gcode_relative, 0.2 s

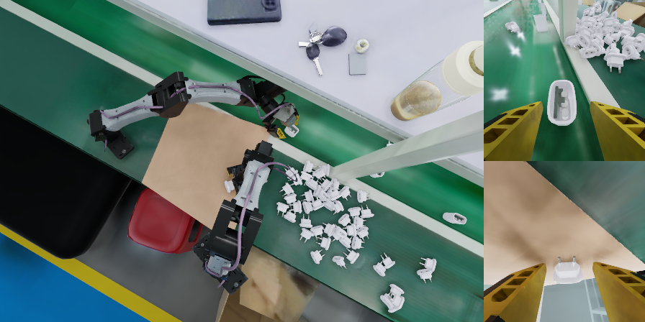R 220 -140 20, -41 15 -90, -39 -92 3, 65. L 510 -119 26, 9 -88 -47, -99 -11 1, 64. Camera 198 -199 967, 11 11 -99, 75 -67 0

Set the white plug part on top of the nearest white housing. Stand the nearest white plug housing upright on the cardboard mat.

T1 G91 G1 X0.3 Y-0.3 Z0.2 A0.0 B0.0 C0.0 S64.1
T2 G91 G1 X-0.3 Y-0.5 Z-0.4 A0.0 B0.0 C0.0 S63.7
